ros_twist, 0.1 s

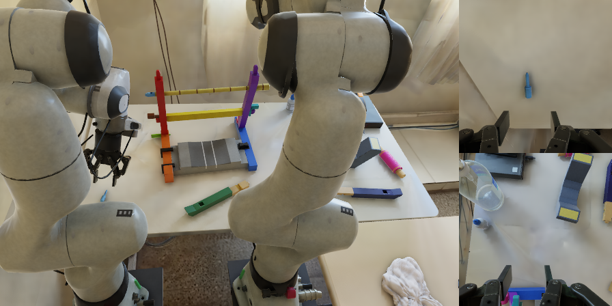R 562 -368 321, -2 -25 -97, -100 -6 3, 43. L 341 254 77, -45 19 -87, -21 -97 -11, 55. Camera -317 -1 922, 66 -13 -74, -12 -99 7

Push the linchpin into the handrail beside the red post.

right_twist: {linear: {x: 0.000, y: 0.000, z: 0.000}, angular: {x: 0.00, y: 0.00, z: 0.00}}
right_gripper: {position: 0.043}
left_twist: {linear: {x: 0.004, y: -0.005, z: 0.001}, angular: {x: 0.00, y: 0.00, z: 0.00}}
left_gripper: {position: 0.055}
